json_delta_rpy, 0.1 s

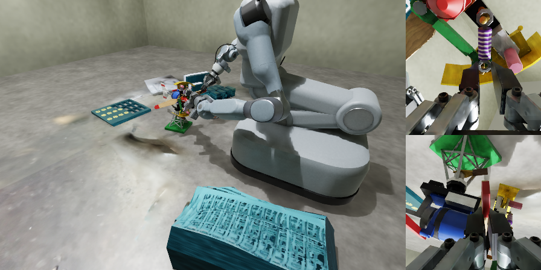R 379 -68 266, 41 50 -76, -87 46 -17, 5. L 397 66 324, 79 -61 3, 49 66 57, 13. Camera -277 1069 770, 41 -73 -54, -87 -49 1

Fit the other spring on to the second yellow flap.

{"right": {"grip": 0.00}, "left": {"grip": 0.00}}
